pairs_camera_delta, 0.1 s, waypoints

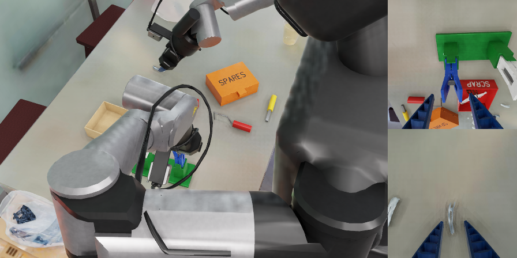R -102 -208 1257, -49 30 82, 41 -75 52, 28. L -37 44 922, 7 35 94, -96 -24 16, 45. Camera 937, 0 -57 -82

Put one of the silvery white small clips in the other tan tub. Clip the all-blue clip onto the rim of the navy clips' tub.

R: position x=-4 y=+2 z=+2 rotation rx=+0.0 ry=-0.2 rz=+0.0 grip=+1 | L: position x=+0 y=+2 z=+5 rotation rx=-0.1 ry=-0.2 rz=-0.9 grip=+1
